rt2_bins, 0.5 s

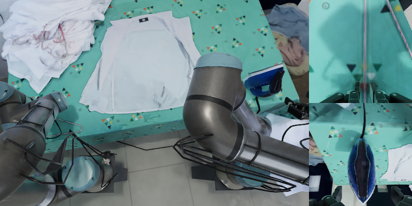R 262 -498 247, 77 21 -60, -24 97 3, 88. L 270 570 14, 0 0 -100, -96 28 0, 21. Camera -12 46 1013, 32 -1 -95, -2 -100 0

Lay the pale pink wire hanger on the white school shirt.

0 128 128 128 128 128 128 0 128 128 128 128 128 128 191
